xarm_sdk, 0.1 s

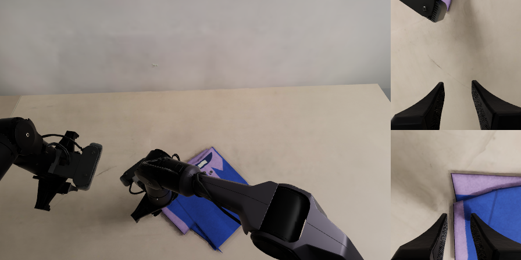R 269 108 27, 3 5 -100, 67 -74 -1, 31. L 285 289 173, 18 -6 -98, -96 21 -19, 38. Camera 9 28 704, 60 -3 -80, -5 -100 0
right.set_servo_cartesian([269.2, 108.1, 27.1, -179.3, -3.2, 42.3])
right.set_gripper_position(263)
left.set_servo_cartesian([285.2, 289.4, 172.8, -169.0, -1.3, -102.3])
left.set_gripper_position(324)

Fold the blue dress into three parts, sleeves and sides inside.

right.set_servo_cartesian([270.0, 108.9, 19.2, -179.5, -3.3, 42.7])
right.set_gripper_position(251)
left.set_servo_cartesian([285.2, 289.3, 172.8, -169.1, -1.3, -102.3])
left.set_gripper_position(321)
